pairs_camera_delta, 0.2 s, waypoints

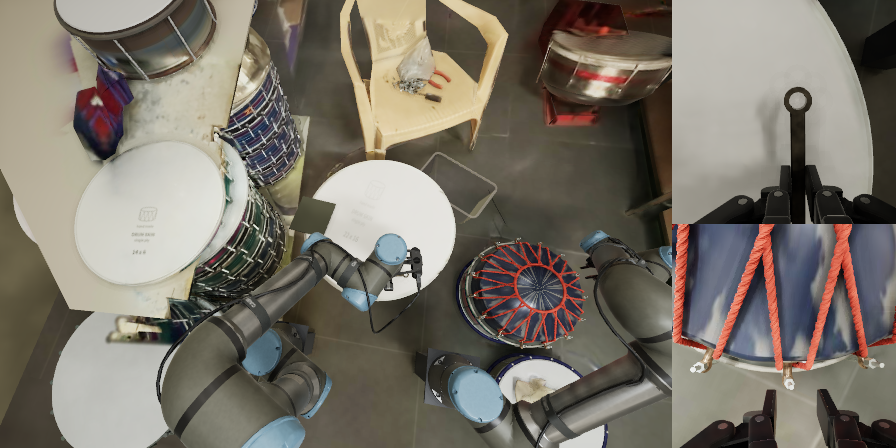R 958 184 1171, -7 28 96, -29 -93 25, 34. L 168 166 1007, 14 36 92, 0 93 -37, 14. Camera 1541, -8 -32 -94

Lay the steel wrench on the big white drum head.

R: grip=-1 | L: position x=-9 y=-38 z=-10 rotation rx=+0.4 ry=+0.3 rz=+0.6 grip=-14
